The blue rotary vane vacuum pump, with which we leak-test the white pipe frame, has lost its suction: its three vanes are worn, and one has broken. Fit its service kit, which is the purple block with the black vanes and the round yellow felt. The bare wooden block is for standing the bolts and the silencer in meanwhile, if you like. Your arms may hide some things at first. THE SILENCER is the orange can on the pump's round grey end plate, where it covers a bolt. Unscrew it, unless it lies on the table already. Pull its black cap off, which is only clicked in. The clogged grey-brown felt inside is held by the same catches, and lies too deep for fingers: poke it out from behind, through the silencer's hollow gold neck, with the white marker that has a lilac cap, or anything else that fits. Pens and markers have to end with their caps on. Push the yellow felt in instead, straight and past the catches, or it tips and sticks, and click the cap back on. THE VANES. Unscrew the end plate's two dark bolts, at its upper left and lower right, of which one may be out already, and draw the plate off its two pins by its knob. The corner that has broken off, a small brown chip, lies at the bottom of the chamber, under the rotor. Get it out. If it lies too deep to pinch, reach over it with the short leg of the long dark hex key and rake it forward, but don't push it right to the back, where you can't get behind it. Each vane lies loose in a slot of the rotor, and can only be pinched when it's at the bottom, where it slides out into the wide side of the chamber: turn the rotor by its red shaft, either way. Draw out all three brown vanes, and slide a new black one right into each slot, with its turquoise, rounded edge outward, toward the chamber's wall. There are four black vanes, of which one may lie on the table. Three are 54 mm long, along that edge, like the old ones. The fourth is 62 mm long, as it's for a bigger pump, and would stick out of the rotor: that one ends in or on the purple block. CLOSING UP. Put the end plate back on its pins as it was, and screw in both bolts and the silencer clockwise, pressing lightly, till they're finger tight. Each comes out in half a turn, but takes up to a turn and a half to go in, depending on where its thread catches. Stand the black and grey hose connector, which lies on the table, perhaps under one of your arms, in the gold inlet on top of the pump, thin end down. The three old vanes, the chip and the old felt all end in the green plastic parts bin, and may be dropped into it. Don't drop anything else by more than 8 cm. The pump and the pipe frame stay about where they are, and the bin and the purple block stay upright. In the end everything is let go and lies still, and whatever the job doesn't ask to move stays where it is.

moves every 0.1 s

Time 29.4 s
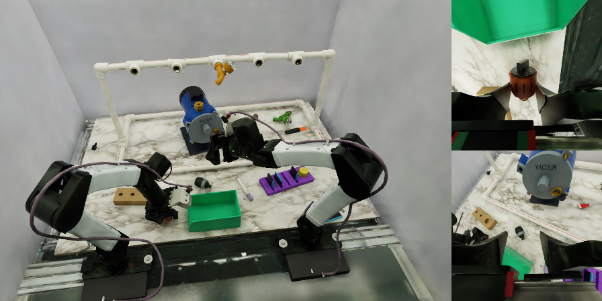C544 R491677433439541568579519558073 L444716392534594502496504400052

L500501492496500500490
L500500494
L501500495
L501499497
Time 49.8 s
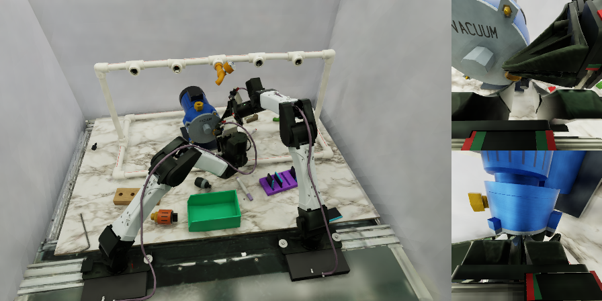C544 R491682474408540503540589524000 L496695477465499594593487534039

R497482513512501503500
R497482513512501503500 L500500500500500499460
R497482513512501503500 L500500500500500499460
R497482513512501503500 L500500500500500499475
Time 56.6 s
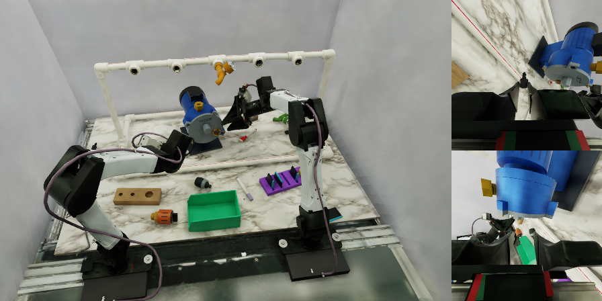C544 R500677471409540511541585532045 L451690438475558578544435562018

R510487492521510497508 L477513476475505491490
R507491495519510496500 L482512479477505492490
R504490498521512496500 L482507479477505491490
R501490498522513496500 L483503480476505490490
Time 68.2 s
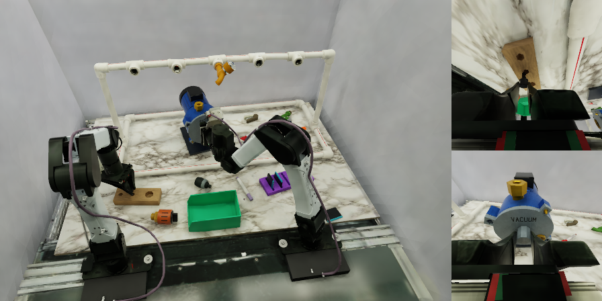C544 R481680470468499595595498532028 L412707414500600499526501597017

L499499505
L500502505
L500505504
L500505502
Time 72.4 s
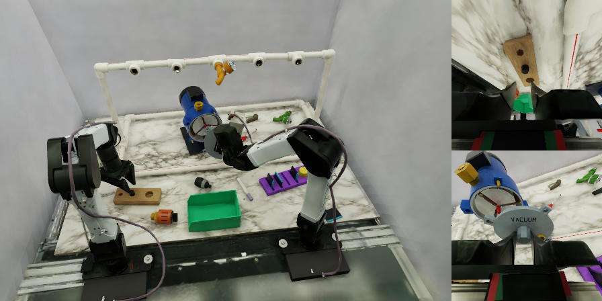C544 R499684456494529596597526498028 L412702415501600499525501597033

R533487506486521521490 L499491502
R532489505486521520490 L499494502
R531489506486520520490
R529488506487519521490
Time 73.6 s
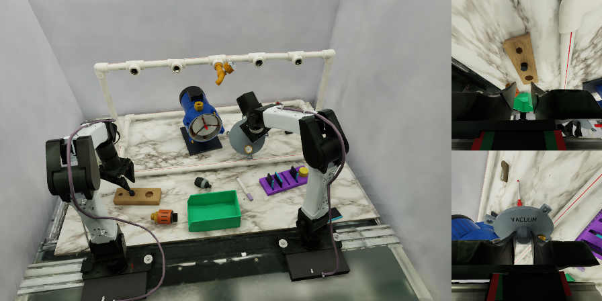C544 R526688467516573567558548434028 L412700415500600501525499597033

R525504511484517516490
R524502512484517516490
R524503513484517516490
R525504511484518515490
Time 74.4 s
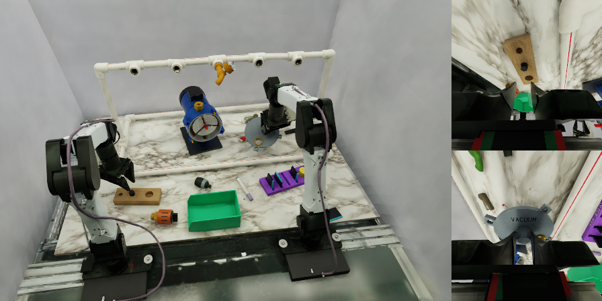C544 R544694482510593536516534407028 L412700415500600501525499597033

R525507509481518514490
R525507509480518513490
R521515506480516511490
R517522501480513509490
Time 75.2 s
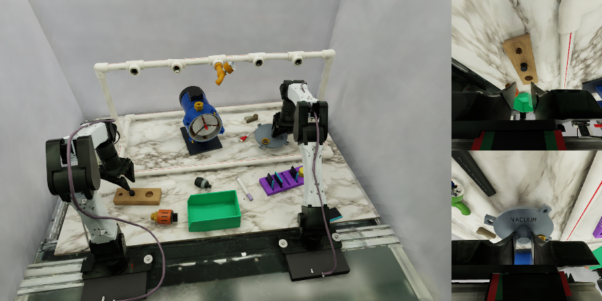C544 R555708490501600509491509401028 L412700415500600501525499597033

R497505490495501501490
R497506491495501500490
R498506491495501500490
R498508492495501500490
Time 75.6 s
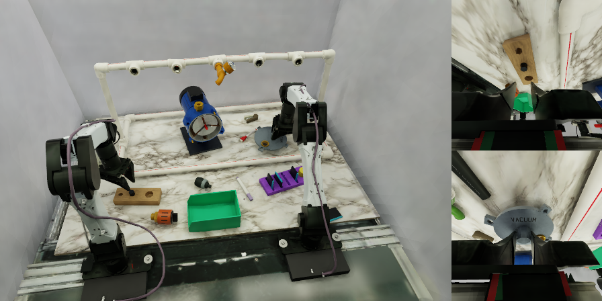C544 R555711489500600506491506401028 L412700415500600501525499597033

R498507492496501500490
R498505493496501500490
R498503494497501500490
R498505493497501500490
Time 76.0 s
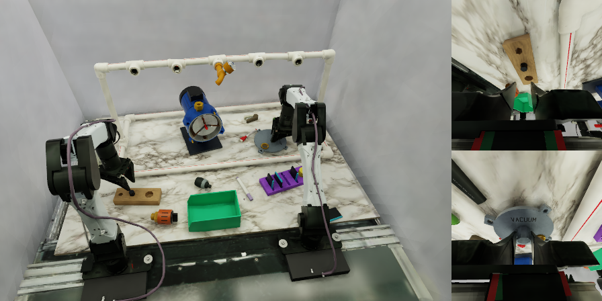C544 R555714489500600504491504400028 L412700415500600501525499597033

R498504494497501500490
R498501493497501500490
R498500492497501500490
R498499492497501500490
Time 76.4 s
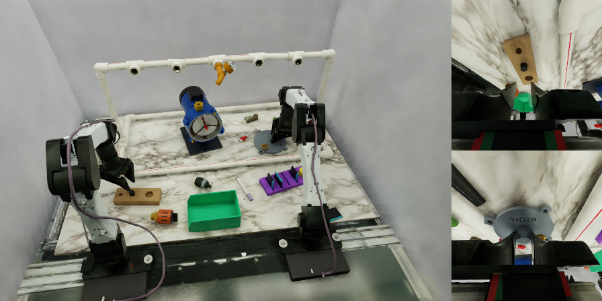C544 R555716489500600504491504400028 L412700415500600501525499597033

R497497492497501500490
R498497491497501500490
R498497492497501500490
R499497493
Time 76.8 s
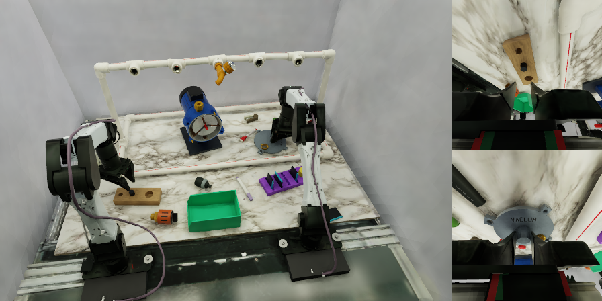C544 R555716490500600504490504401028 L412700415500600501525499597033

R499497493
R499497494
R500497495
R500495498
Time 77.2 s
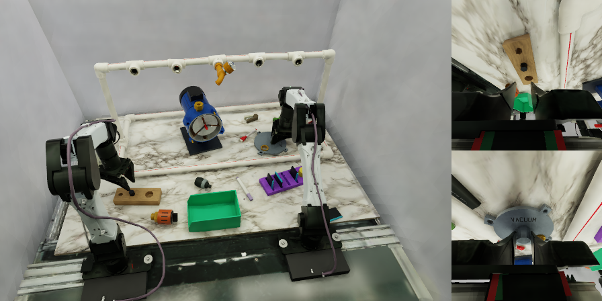C544 R555716488500600501489501401028 L412700415500600501525499597033

R500495500
R500495501
R500495502
R500495502
R500495502
R500495502
R500495502
R500495502
R500495502
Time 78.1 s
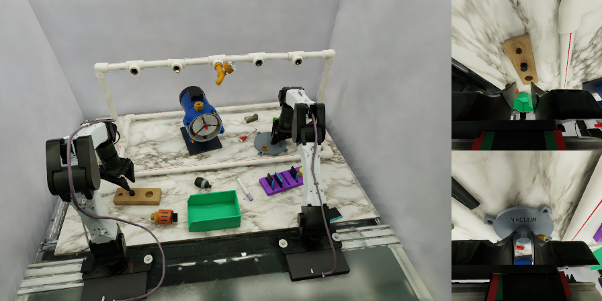C544 R555716488500600501489501401028 L412700415500600501525499597033

R500496502
R500497501
hold
hold
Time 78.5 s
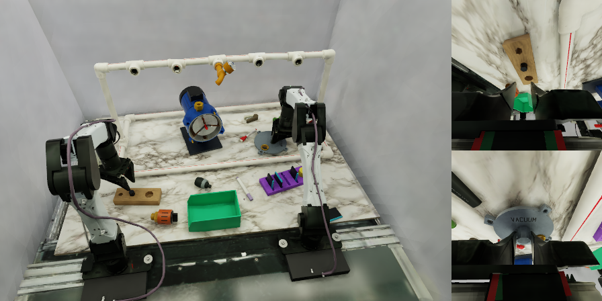C544 R555715488500600502489502401028 L412700415500600501525499597033

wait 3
R500504501
R500507501
R500507501
R500507501
R500506500500500500519
R500505500500500500519
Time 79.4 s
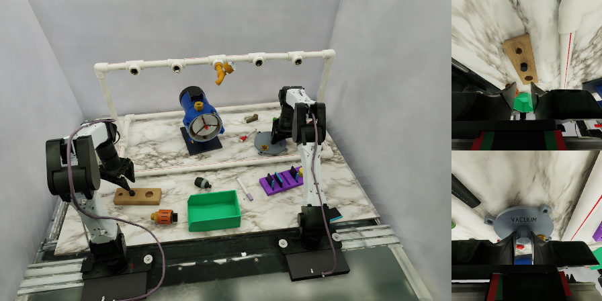C544 R555715488500600501489501401028 L412700415500600501525499597033

R500505500500500500518
R500506500
R501508499
R501508499
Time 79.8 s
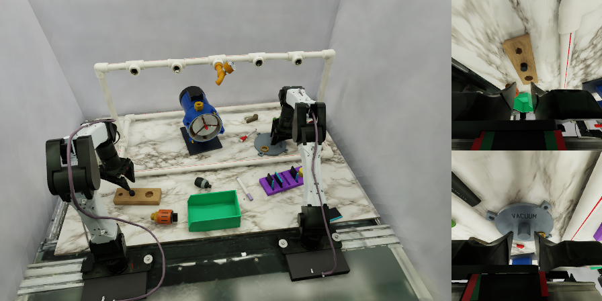C544 R555715488499600502489502401046 L412700415500600501525499597033

R501506499
R501505500
R501505499
R501505499
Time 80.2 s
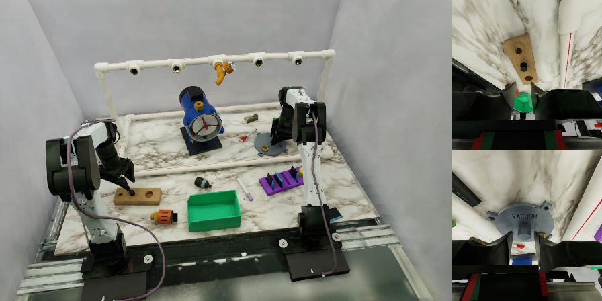C544 R555715488499600503489503401046 L412700415500600501525499597033

R501505499
R501504499
R500504499
R501489499501500500500
R501474499503500500500
R501472499504500500500
R496459498509497498500
R491447496514494496500
R492450496513494496500
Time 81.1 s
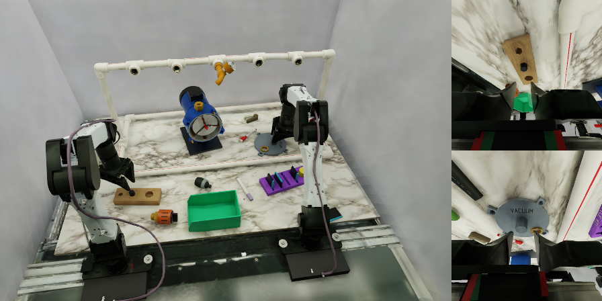C544 R555711486500600505490505401046 L412700415500600501525499597033

R484461498516490493500
R480477499518487490500
R478492493517484487500
R476491496520483485500
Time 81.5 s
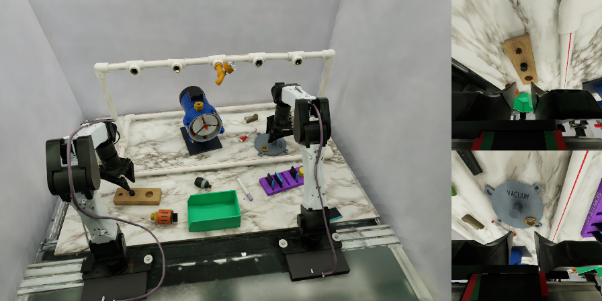C544 R547704480507598516505516401046 L412700415500600501525499597033

R476485504524482485500
R478481506526483485500
R479480508526483485500
R479481507525484485500
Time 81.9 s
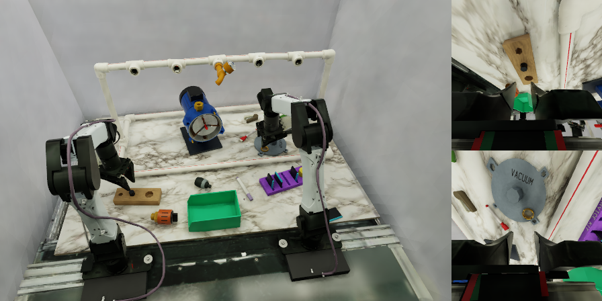C544 R539704476515593534526530408046 L412700415500600501525499597033

R478481507525484485483
R478482506525484485482
R477481506525483485487
R477479506526484486500
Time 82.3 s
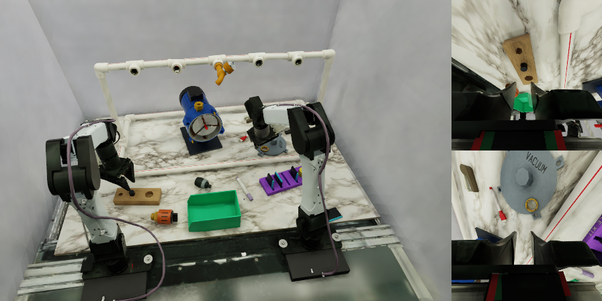C544 R532705472519584551547538420029 L412700415500600501525499597033

R476478506526484486500
R476477506526484486500
R475476506526484486500
R475475506526484487500
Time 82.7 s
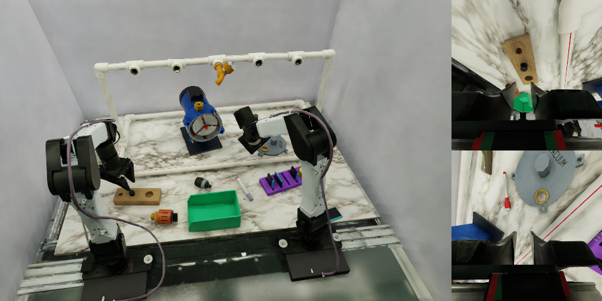C544 R524705468519571568566542438029 L412700415500600501525499597033

R475474505526485487500
R474474504526485487500
R473472504526485488500
R472472502526485488500
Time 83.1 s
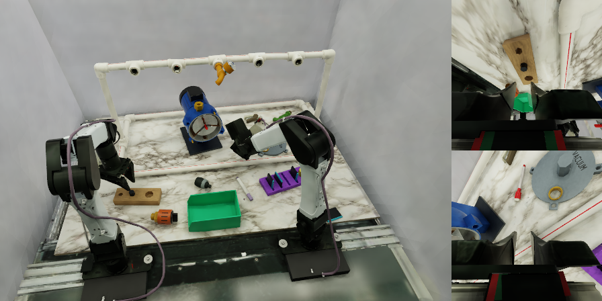C544 R516705465513557581582539459029 L412700415500600501525499597033

R472471502526485489500
R472470501527485489500
R471471501526485490500 L491499491499506500500
R471472500526485490500 L483498482499512500500
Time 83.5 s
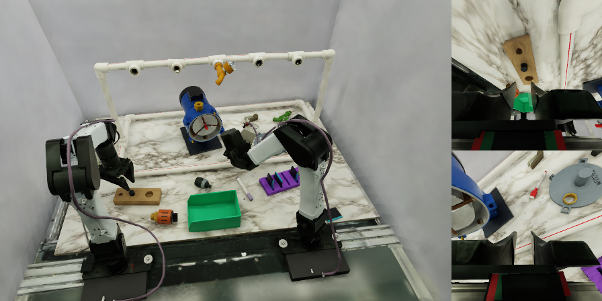C544 R508702462503540592592534482029 L410700415500600501527499596033

R472476499524486490500 L473497472499518501500
R474482498522487489500 L470496464499523501500
R480486499518490491500 L477495464499522501500
R480485498518490492500 L478495462499524500500
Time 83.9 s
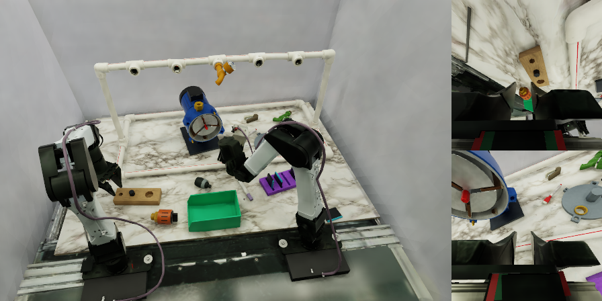C544 R501701459494527596597525499029 L401700409500600502539498592033

R479484496518489492500 L477495461498526500500
R480486496516490494500 L480497463498523500500
R478487494516489493500 L478497462498525500500
R477486493517488493500 L478497461498527500500
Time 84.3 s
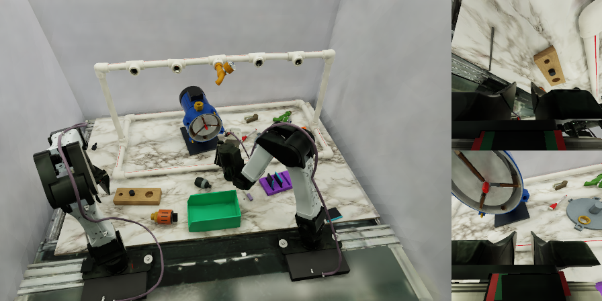C544 R497700458487516598598515511029 L393698401499600502555499583033

R478487493515488494500 L481497464498524500500
R475488496515487493500 L479497463498524500490
R472487500516486493500 L479497462498526500490
R474487502515487494500 L481497466498524500493
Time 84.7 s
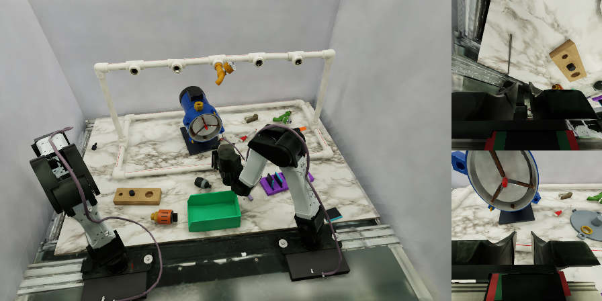C544 R492700456477508597597502523029 L383697391499600502572500569025

R473486514512489497500 L483507467498522500500
R472480524510492501500 L487514472498521500500
R473478531509494504500 L489519474498519500500
R481484525507496503500 L490514484500514501500
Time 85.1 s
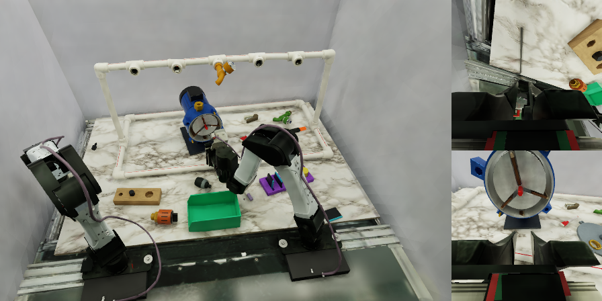C544 R485697461471502596596498530029 L379700382502600499582499557025

R487492520504497502500 L492515493501511502500
R488495517503497501500 L496516498501507502500
R487494518503497501500 L499519498501504501500
R489495517503497501500 L500518498
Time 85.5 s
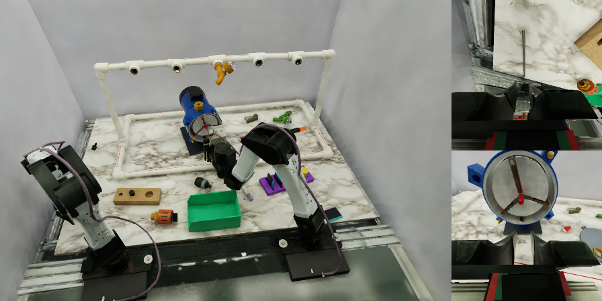C544 R483697466470500595595498530029 L377703382500600500586500551025

R491497515502498501500 L500517498
R491497513 L500516499
R490496514 L500516499
R490496514502498501500 L501515499
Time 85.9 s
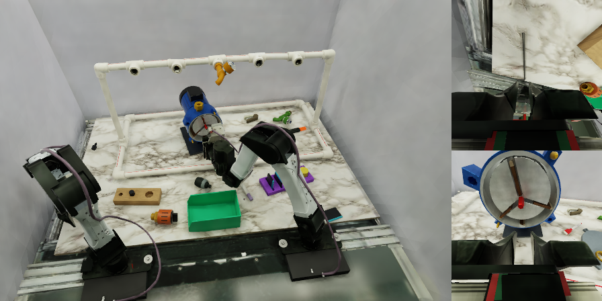C544 R482697468470500595595498530029 L377707382500600500586500551025

R491496513502498501500 L501513498
R493497509502498501500 L502510498
R494497507502498501500 L502508498
R494497506502498501500 L502507497
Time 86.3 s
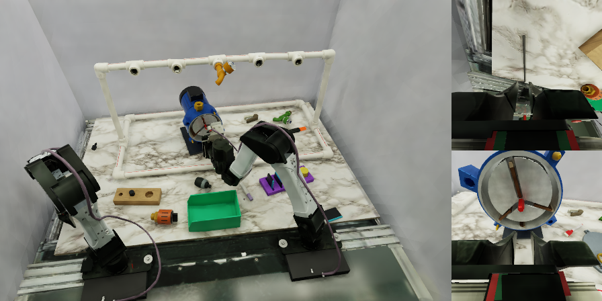C544 R482697470470500595595497530029 L377708382500600501586500551025

R494496506502498501500 L503507497
R494496506502498501500 L503506496
R495496505502498501500 L503505497
R497497503 L501503498
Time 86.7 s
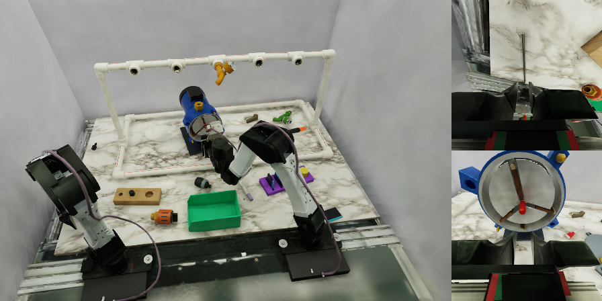C544 R481697471468500595595497532029 L377709381500600500586500551025

R498498501
R499497500
R499496500
R500496500
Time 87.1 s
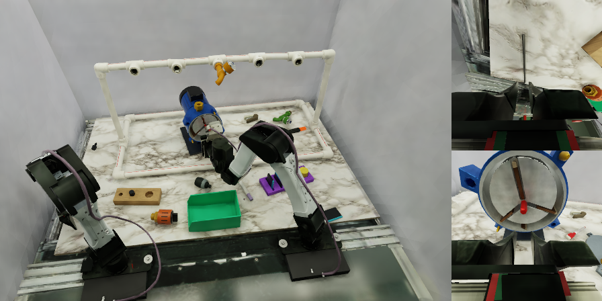C544 R480697471468500595595497532029 L377710381500600500586500550025

R500496500
R500496500
R500497500
hold
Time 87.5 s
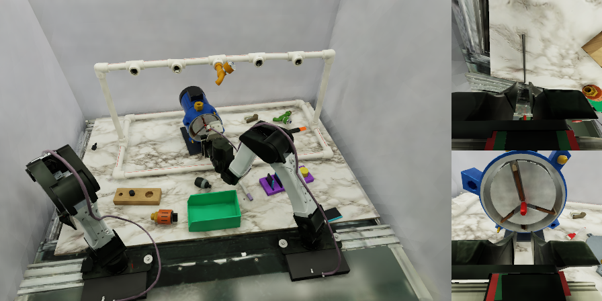C544 R480696471468499595595497532029 L377710381500600500586500550025

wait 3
R500499501 L501504500
R499499503499500501500 L501506500500501500500
R499499504 L501509500
R499500505498499501500 L500509501
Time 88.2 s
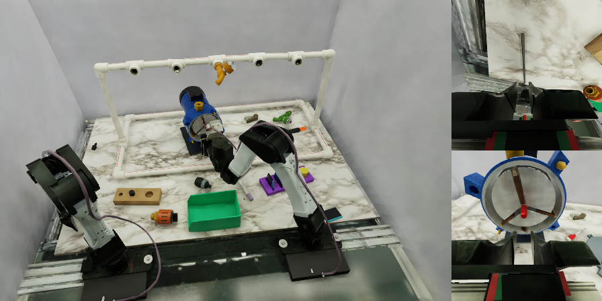C544 R480695472468498595595498532029 L378712381501600500586500550025

R500502505497499501500 L499509502
R500504504496498500500 L499509502
R499505502496499500500 L499506502
R498505501496499500500 L499504502
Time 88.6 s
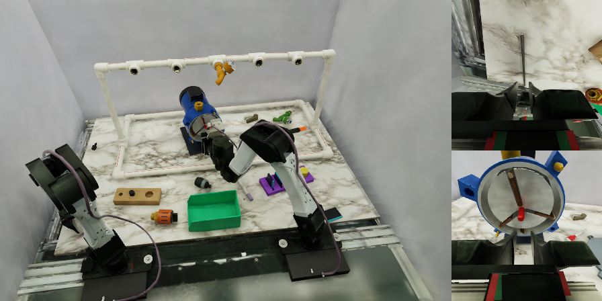C544 R480695473468498595595499532029 L378714381501600500586500550025

R498503500497499500500 L499501503
R499503499497499500500 L499500502
R499503499
R499502499
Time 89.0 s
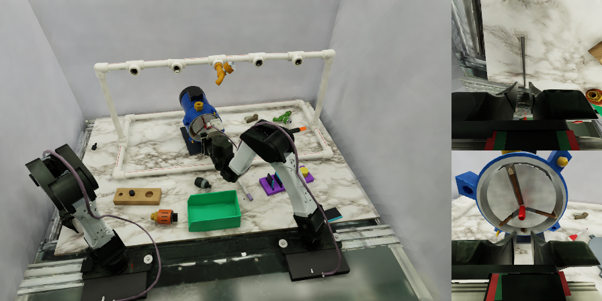C544 R480696473467500594594499533029 L377714381500600500586500550025

hold
R500498500
R500496500
R500495501
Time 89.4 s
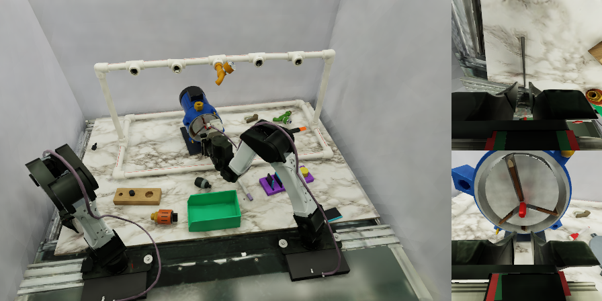C544 R480697473467502594594499533029 L377714381500600500587500550025

R501494501
R501494501
R500494501
R500495500
R500495500
R500497500
hold
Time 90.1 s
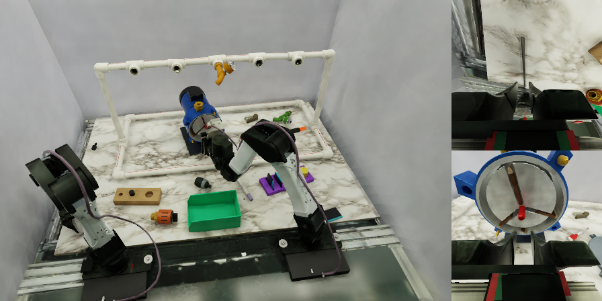C544 R480696473467501594594500533029 L377714381500600500587500550025

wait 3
R498501504
R497501508
R496502510 L500505501
R497507510 L500509501
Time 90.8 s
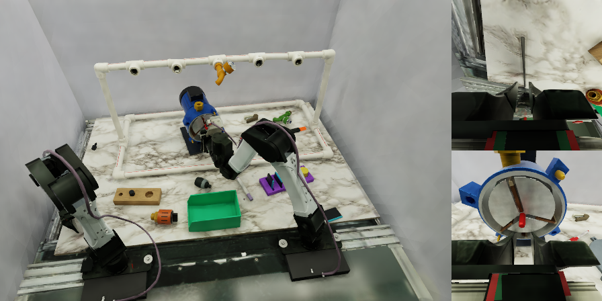C544 R479694475467499594594501533029 L377715381500600500587500550025

R497512508 L500512500
R497511507 L500510500
R497510508 L500509500
R497510509 L499508501500500501500
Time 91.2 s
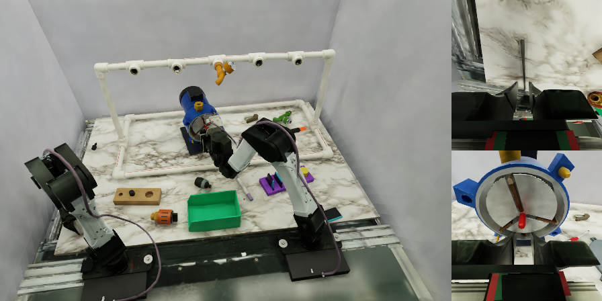C544 R479694476467501594594500533029 L377717381500600500587500550025

R496510510 L500510500
R496509510 L500511500
R496507509 L500509500
R497506507 L500505500
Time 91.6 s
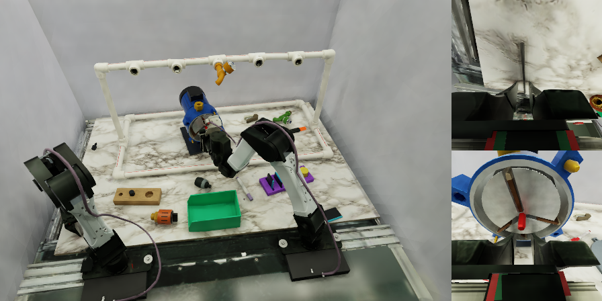C544 R479696477467502594594499533029 L377720381500600500587500550025

R497505506 L500502501
R497505506 L500502500
R497505506
R498503505 L501501499
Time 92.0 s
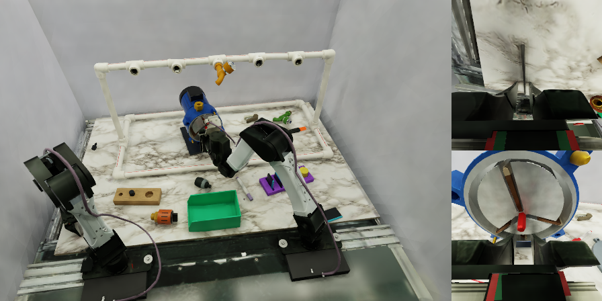C544 R478697478467503594594499533029 L377720381500600501587500550025

R499501502 L502501499
L501501499
hold
R499503501
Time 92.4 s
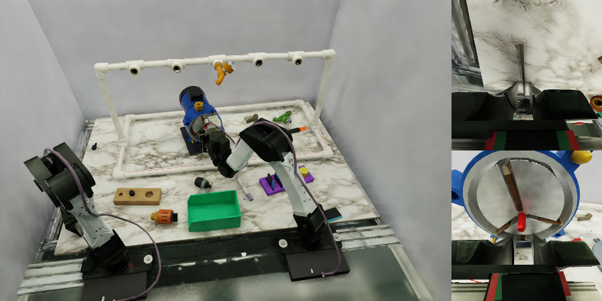C544 R478697478467502594594499533029 L377720381500600500587500550025

R499506501
R499506501
R499505501
R499506501
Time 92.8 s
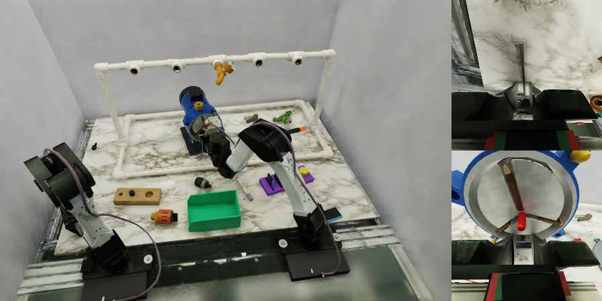C544 R478697478467501595595500533029 L377720381500600500587500550025

R499506501500499500472 L500500500500500500476
R499506501500499500472 L500500500500500500476
R499504501500499500482 L500500500500500500485
R499504501499499501486
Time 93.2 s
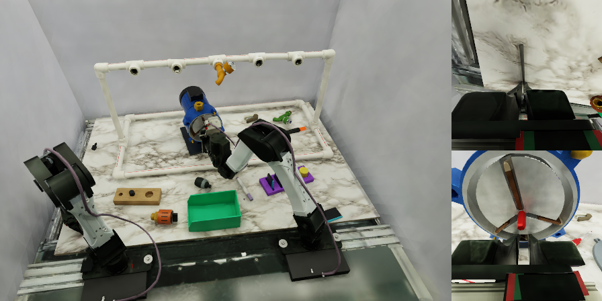C544 R478697478468500595595499532015 L377720381500600500587500550005

R499504501499499501486
R499504501499499500486
R499504501
R499504501
R499504501
R499504501
R499504501
R499504501
R499504501
R499504501
R499504501
R499504501
R499504501
R499504501
R499504501
R499504501
R500501497 L500485500
R502498494 L501470500
R502498493 L500468500
R505496485 L504458505499498502496
R508495477 L511454508498496503496
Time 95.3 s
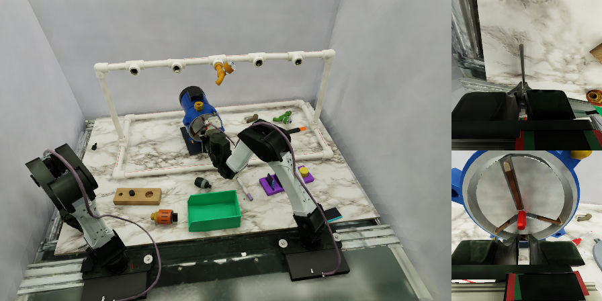C544 R479697478467500595595499533015 L378714381500600499587501550005

R510495471 L517453508496494502496
R512494468 L526459511495490502496
R510493466 L533467512493486502496
R511494465 L540473514492484503496
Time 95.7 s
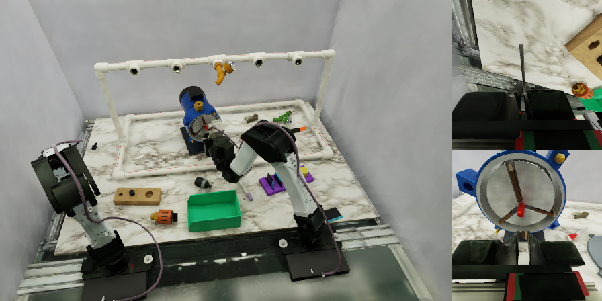C544 R481696471466500594594499534015 L386705386498600494585505553005

R510495473 L530478509494486503496
R510495470497500499490 L528480511495485503496
R510496466495499498490 L529482513495485503496
R512498458493498496490 L535482519495485504496
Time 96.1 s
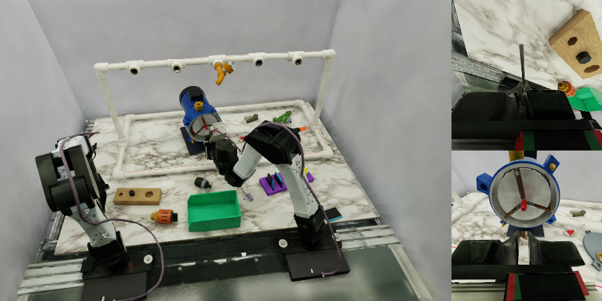C544 R482694466465500594594500535015 L395702390497599489579509560005

R509500465493499496490 L528485516496489503496
R509505462491498494490 L528487514496488502496
R511513457488497491490 L529488515497488502496
R513517448485496488490 L535488520497488502496
